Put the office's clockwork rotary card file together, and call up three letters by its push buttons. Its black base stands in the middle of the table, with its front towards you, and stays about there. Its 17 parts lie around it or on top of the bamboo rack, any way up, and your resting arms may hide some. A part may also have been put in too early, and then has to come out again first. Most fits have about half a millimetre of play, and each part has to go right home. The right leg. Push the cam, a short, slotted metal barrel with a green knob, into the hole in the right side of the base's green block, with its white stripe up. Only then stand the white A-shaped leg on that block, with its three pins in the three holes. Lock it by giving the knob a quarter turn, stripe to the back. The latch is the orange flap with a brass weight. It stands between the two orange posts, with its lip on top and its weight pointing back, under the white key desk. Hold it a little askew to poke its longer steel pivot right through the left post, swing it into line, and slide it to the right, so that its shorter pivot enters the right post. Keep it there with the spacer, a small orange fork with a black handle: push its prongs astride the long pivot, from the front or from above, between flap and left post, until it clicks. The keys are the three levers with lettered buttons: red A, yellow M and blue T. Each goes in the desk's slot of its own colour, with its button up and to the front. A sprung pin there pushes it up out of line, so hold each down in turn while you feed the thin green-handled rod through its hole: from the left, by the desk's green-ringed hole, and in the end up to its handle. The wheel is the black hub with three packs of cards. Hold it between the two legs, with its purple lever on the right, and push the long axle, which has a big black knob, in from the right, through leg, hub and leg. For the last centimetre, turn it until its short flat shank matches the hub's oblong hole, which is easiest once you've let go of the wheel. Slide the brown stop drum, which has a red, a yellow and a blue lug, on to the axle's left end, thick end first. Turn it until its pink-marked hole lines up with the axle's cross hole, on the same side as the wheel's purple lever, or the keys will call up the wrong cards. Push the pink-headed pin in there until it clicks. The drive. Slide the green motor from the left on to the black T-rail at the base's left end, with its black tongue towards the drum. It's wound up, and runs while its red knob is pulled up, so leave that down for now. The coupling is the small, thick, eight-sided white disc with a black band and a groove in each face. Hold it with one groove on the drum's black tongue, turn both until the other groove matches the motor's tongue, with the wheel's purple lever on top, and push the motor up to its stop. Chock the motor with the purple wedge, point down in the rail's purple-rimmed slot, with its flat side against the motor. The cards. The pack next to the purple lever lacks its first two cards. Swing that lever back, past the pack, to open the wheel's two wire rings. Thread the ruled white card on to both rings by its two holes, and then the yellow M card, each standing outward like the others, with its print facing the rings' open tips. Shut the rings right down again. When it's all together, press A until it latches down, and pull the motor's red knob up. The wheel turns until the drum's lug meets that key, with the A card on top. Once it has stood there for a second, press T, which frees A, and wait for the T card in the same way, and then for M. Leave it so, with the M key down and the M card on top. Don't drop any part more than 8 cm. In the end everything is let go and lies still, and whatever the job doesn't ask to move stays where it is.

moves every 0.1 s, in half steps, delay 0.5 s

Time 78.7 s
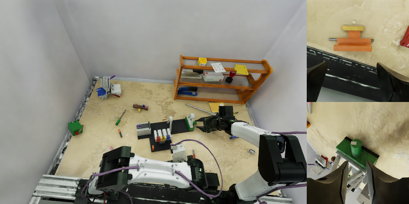C553 R566695362472580553515558420031 L526685290488587548597500523088

R488532525
R490532521
R489528519
R489524519
R491522519
R491524517496502500500
R491522517
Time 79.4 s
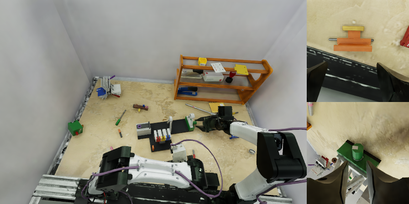C553 R566697364472579554515559421031 L526685290488587548597500523088

R491522519
R491516517
R493510515
R493506513
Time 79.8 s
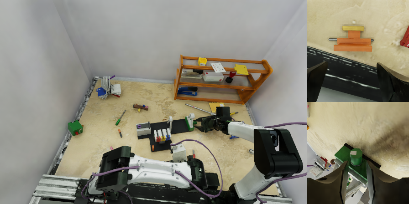C553 R565700365472579554515559421031 L526685290488587548597500523088

R495506512
R495506512
R495506512
R495506510
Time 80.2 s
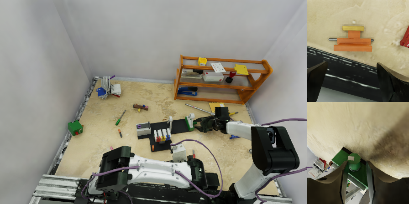C553 R565702365472580553516559420031 L526685290488587548597500523088

R496506504
R500504502
hold
hold
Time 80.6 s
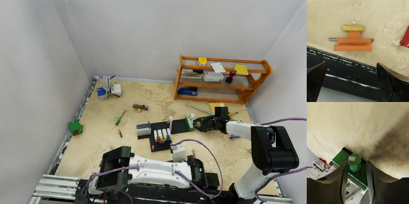C553 R564702366471580553515559421031 L526685290488587548597500523088

hold
hold
R502500500500500500476
R500500500500500500476
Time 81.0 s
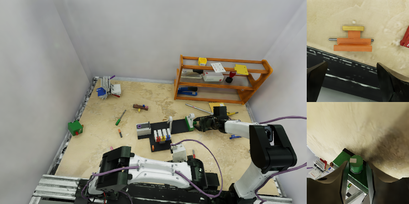C553 R563702367472580553515558420031 L526685290488587548597500523088

R500500500500500500483
R500500498500500500488
R500500498500500500488
R500500498500500500488
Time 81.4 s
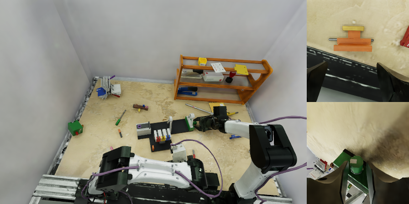C553 R564703367472580553514558420028 L526685290488587548597500523088

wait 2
R501506488484500497490
R502512478469500494490
R502514476467500494490
R502514474463500493490
R502512472459500493490
R502510472451500492490
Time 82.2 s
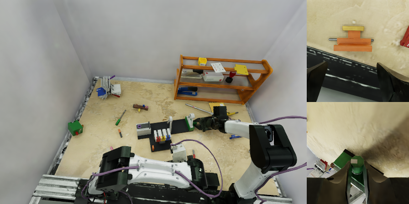C553 R564702367472580553514558420020 L526685290488587548597500523088

R502510470449500492490
R502508470449500492490
R502506468449498490490
R502504468449500490490
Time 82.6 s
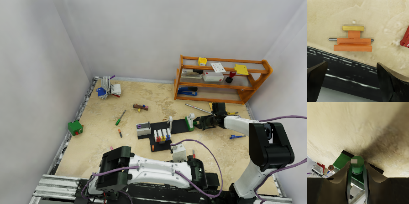C553 R564703367474586544515548414020 L526685290488587548597500523088

R502504468449500490490
R502502474453500492490
R500500480455500491490
R500500480465500495490
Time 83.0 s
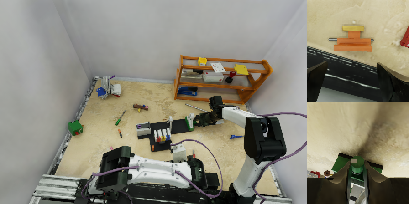C553 R564703366477594525517529406020 L526685290488587548597500523088

R499500488478500496490
R500500494490502499490
R498500496494502498490
hold
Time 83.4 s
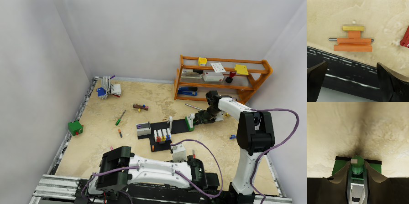C553 R564703366481598505518509402020 L526685290488587548597500523088

hold
hold
hold
R498500498496502500514
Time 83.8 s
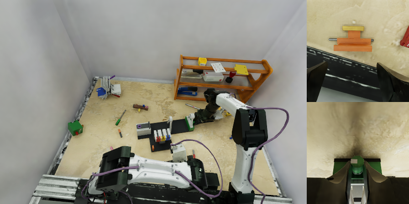C553 R564703366482598496519499402020 L526685290488587548597500523088

R498500498498502500512
R498500498498502500510
R499502492
R501502490
R501502490
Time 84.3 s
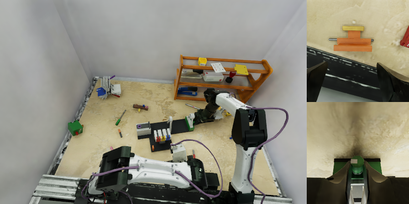C553 R564703366483598495519498402020 L526685290488587548597500523088

R505486486494498500500
R509468481492498501500
R511450489496498500500
R512438501
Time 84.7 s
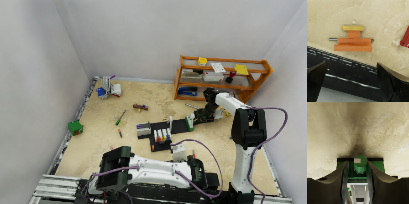C553 R563702367483598496517499401031 L526685290488587548597500523088

R510448503
R508462497
R509476491
R509482489
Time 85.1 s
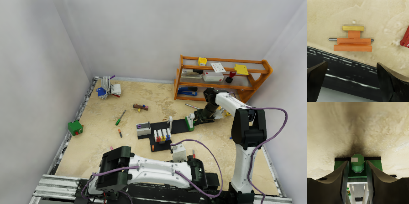C553 R563701366483598494517497402031 L526685290488587548597500523088

R508482493
R508484495
R508484497
R508484501
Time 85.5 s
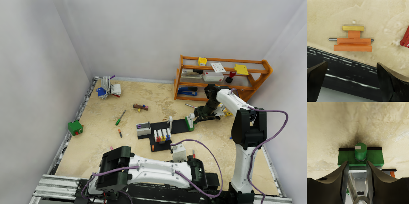C553 R563696367483598494517497402031 L526685290488587548597500523088

R506484502
R502486502
R498490502
R498496502
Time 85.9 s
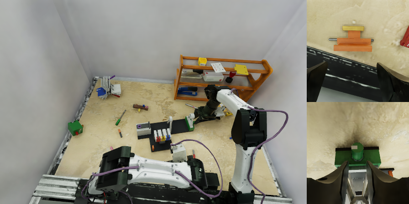C553 R564696366483598492518495402031 L526685290488587548597500523088

hold
R498504500
R498504500
R498504500
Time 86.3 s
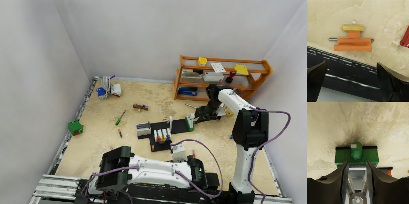C553 R565695366483598493518497402031 L526685290488587548597500523088

R498504500
R498504500
R498504500
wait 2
L505512510498500498500
L507526517498502496500
L506536524
L502538526
L504530526498498494500
L508522521498498494500
L507518517498498494500
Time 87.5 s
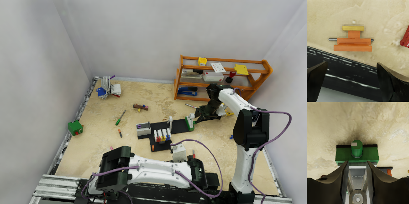C553 R565694366483598494518497402031 L526686290489587548597500522088

L507516514
L501518514
L499518512
L499518512498500498500
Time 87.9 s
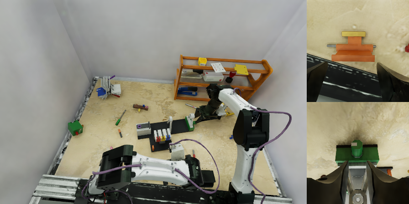C553 R565694366483598494518497402031 L525691293488587548597501522088

L501512510
L505506508
L504504506
L502502506
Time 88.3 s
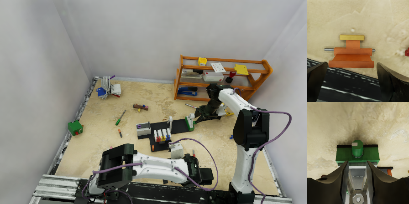C553 R565694366483598494518498402031 L525693294489587548597500523088

L502504506
L500504506
L500502504
hold
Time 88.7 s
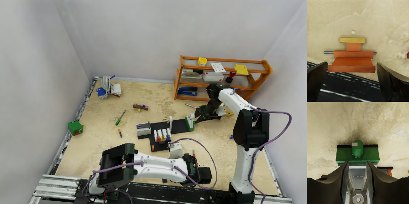C553 R565694366483598494518498402031 L525695295489587548597500522088

hold
hold
hold
hold
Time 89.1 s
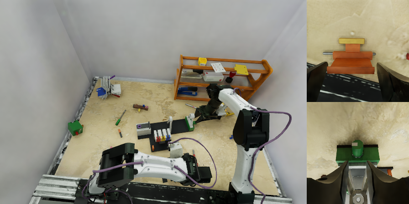C553 R565694366483598494518498402031 L525695296489587548597500523088

hold
L500498500502500500470
L500498500502500500470
L500498500502500500477
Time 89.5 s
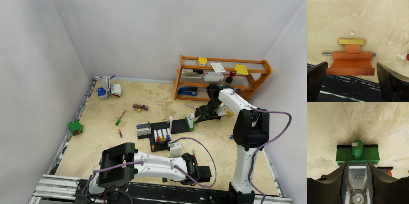C553 R565694366483598494518498402031 L525695296489588547597500523088

L500498502502500500487
L500498502502500500487
L500498502502500500487
L496480500500500502490
L490462501500500506490
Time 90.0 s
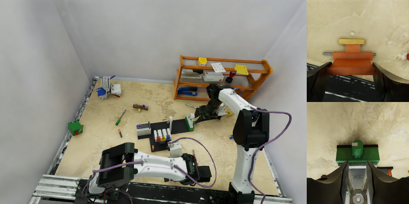C553 R565694366483598494518498402031 L525695296489588547597500523072

L496446500500500502490
L506432500502500498490
L508444501
L502462502
L496480502
L496490502
L500490502
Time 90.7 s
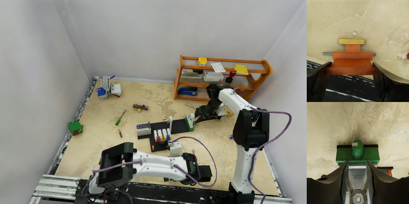C553 R565694366483598494518498402031 L524692296488588547597501523072

L500490502
L502490502
L502494502
L502496502
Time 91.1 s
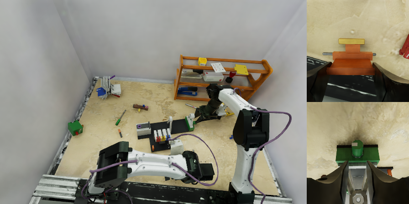C553 R565694366483598494518497402031 L525688296489588547597500523072

hold
hold
hold
hold
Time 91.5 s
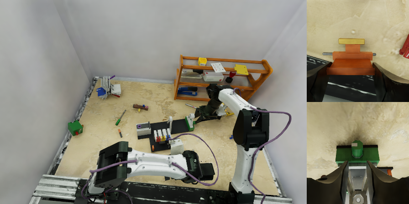C553 R565694366483598494518497402031 L525686296489588547597500523072

R523492492507488491500 L500502532508512499490
R545482485515474485500 L503502564516526499490
R543480487515474485500 L503502560514526499490
R554458492525470482500 L498500576518532499490
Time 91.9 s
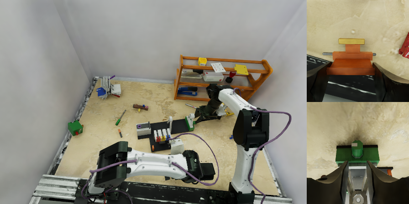C553 R565694366483598494518497402031 L525686296489588547597500523072

R558440500531470482500 L502496584520536498490
R562438493531468482500 L501500586520538498490
R573434488532462477500 L494502581516528499490
R583434486534456473500 L487504569512518499490
R567446489528464478500 L493504543508514499490
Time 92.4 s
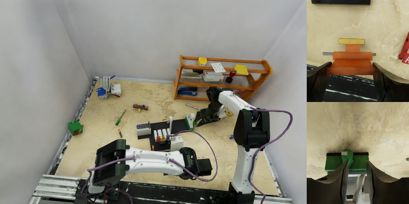C553 R568697362487599491525495403031 L524687302491586551599500516072

R571442491530462476500 L497504534506510498490
R575442490532458473500 L502504530506508498490
R562452491528466478500 L504504524506506496490
R569444489530464476500 L502504528504504496490
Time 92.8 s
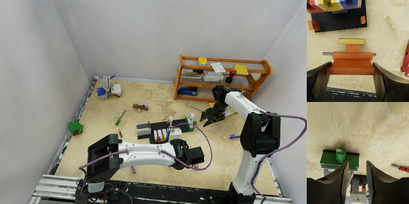C553 R577691359495600501540503408031 L521687314497582557600501503072

R576438492534460473500 L500504530504504496490
R562450495528466476500 L502504526504504496490
R572444492530462474500 L500504528504504496490
R574440494534458471500 L502504528504506496490
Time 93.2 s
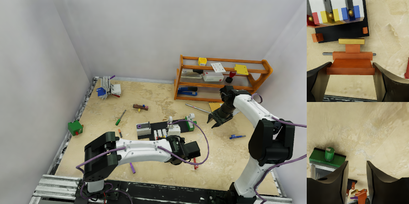C553 R584687355501600508552506415031 L519687317498582558600502501072

R562452493528464476500 L504504522502506496490
R571442491530464474500 L502504520502504496490
R574438494534458471500 L503502514502502494490
R558450498528464476500 L505502510502502494490
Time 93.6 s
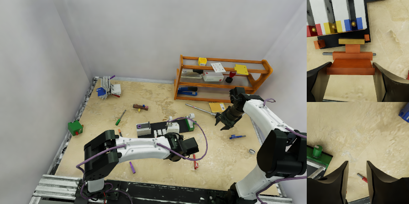C553 R593682351507598518564510424031 L519688321497581558600502501072

R564444493530462474500 L505504508502502494490
R564438497534456473500 L504502506502504494490
R550450500528462478500 L504502506502504494490
R560442495532460475500 L504502506502504496490
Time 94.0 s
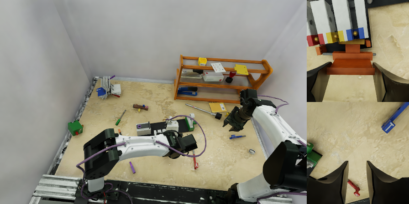C553 R601678347511595528576511435031 L518688323497581559600503501072

R556440500534458475500 L506500506
R546448500530460478500 L506500502
R546446502530462478500 L506502500
R539448509530462478500
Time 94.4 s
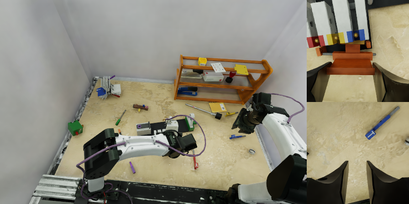C553 R610673342515591538585508448031 L518688324497581559600503501072

R535452507529464480500
R533454508527470482500
R527454510525472482500
R517458517523478484500
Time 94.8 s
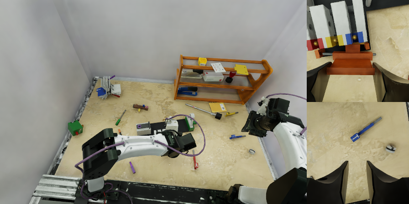C553 R618669338516586548591506460031 L518688325499580560600501500072

R515464513519484487500
R517466511519490488500
R521466508517496489500
R523464506517498491500
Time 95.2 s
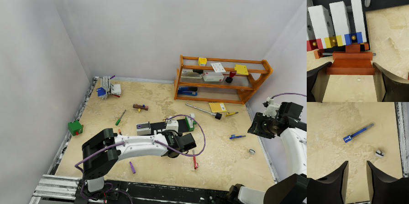C553 R623666336514582555596504471031 L518688325500580560600501499072

R519464509517498491500
R515464511517496491500
R511466513515496489500
R507466515515494489500
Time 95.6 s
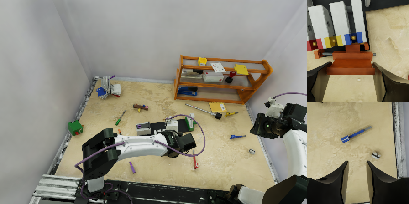C553 R625665336513581557597502475031 L518688325500580560600501499072

R507468515515494489500
R507468515515494491500
R507468515515494491500
R507470515513494491500
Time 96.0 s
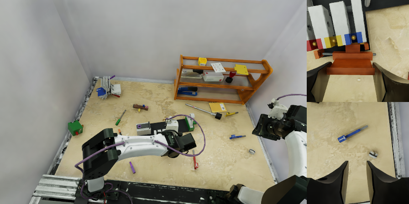C553 R627665334514580558596503473031 L518688325500580560600501499072

R507478512510496493500
R505488510506498496500
R502494506
R502496504
hold
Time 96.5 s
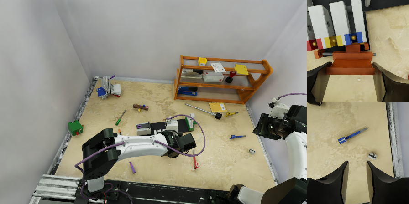C553 R627663335515578560597501474031 L518688325500580560600501499072

hold
hold
L496500502
L490500503
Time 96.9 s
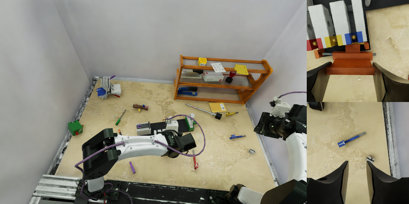C553 R628661336516576563597500476031 L518689324500581559600501499072

L486498501
L480500502
L476498502
L476494504
L474496504
L472500502502500500490
L472502498
L470502498
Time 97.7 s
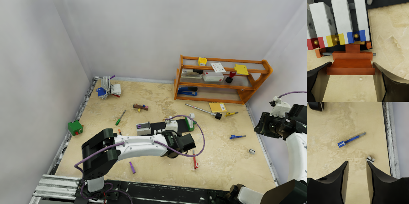C553 R628661336516576563597500476031 L517689324499581559600501499072

L478502498
L484502499
L490502499
L492502499
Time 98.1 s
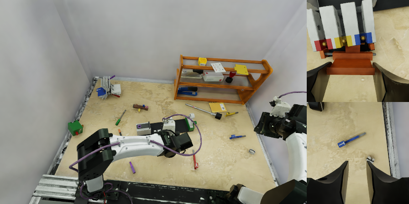C553 R628661336516576563597500476031 L515688325500580560600499500072

L492502499
L492502499
L494502498
L496502498
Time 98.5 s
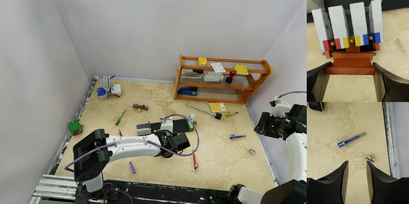C553 R628661336516576563597500476031 L513688325500580560600500500072

hold
hold
hold
L496502502498492500490
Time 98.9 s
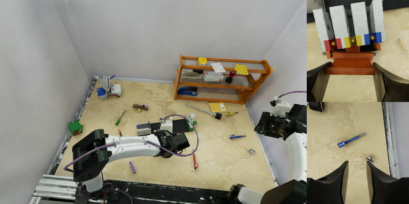C553 R628661337516575564597499476031 L512688325500580560600500500072

L494502502498482500490
L494502506496476500490
L495502508494472502490
L501502512494474502490
L503502512492476503490
L501502510494482502490
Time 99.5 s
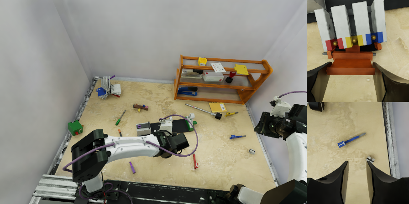C553 R628661336516576563597500476031 L512688325500580560600499501072

L502502506496488502490
L502502504498492504490
L502504504498494504490
L504502504498494504490
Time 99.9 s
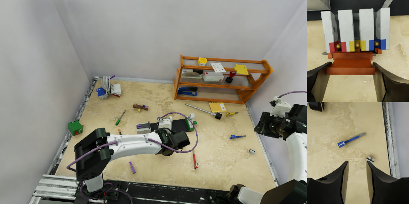C553 R628661336516576563597500476031 L511688326495581558599498510072

L504502504
L504502502
hold
hold
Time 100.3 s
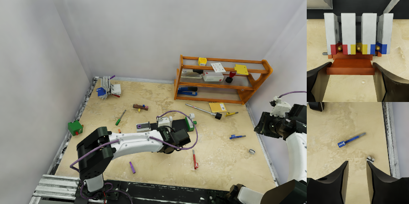C553 R628661336516576563597500476031 L511688327493582557599498515072

hold
hold
hold
L504500502502502498490
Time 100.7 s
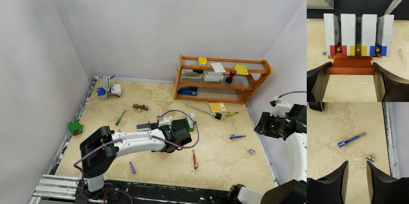C553 R628661336516576563597500476031 L511688327490583556599500517072

L506498502
L510498501
L512498501
L516498501
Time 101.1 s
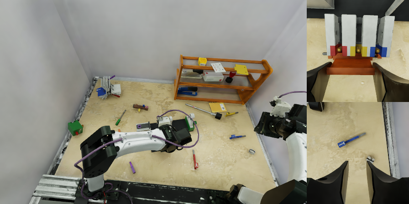C553 R628661336516576563597499476031 L511688327490583555598500518072

L518498501
L518498501
L520498500
L518498501504504496490
L518498501504504496490
L518498501504504494490
L518498501504504494490
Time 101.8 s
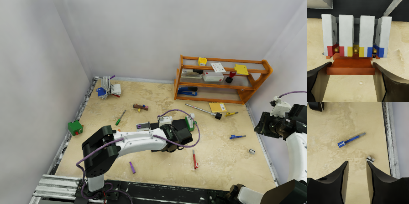C553 R628661336516576563597499476031 L512688327489583555598500519072

L518498501504504494490
L518498501504504494490
L518498501504504494490
L516498501504504496490
L516498501504504496490
L516498501504502494490
L514498503504502494490
L514498503502500494490
L514498503502500494490
L514498503502500494490
